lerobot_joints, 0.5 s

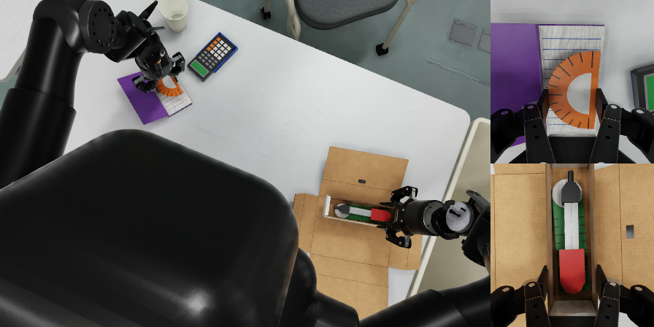R joints 69 -42 -46 64 38 24 -27, 266 -351 71, -8 30 -95, 97 25 -1, 54. L joints -86 12 66 -62 137 11 -23, 344 308 39, -1 0 -100, 85 -53 0, 55. Camera 89 -55 1047, 15 7 -99, 44 -90 0
{"right_j1.pos": 68.6, "right_j2.pos": -41.8, "right_j3.pos": -46.5, "right_j4.pos": 63.9, "right_j5.pos": 37.8, "right_j6.pos": 24.4, "right_j7.pos": -26.5, "right_grip.pos": 61, "left_j1.pos": -85.8, "left_j2.pos": 11.7, "left_j3.pos": 66.4, "left_j4.pos": -62.2, "left_j5.pos": 136.9, "left_j6.pos": 11.2, "left_j7.pos": -23.0, "left_grip.pos": 62}

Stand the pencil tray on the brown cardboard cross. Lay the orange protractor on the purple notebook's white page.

{"right_j1.pos": 60.9, "right_j2.pos": -35.3, "right_j3.pos": -45.0, "right_j4.pos": 53.2, "right_j5.pos": 39.5, "right_j6.pos": 27.7, "right_j7.pos": -25.4, "right_grip.pos": 44, "left_j1.pos": -86.8, "left_j2.pos": 9.4, "left_j3.pos": 70.9, "left_j4.pos": -62.0, "left_j5.pos": 133.1, "left_j6.pos": 13.1, "left_j7.pos": -21.0, "left_grip.pos": 45}
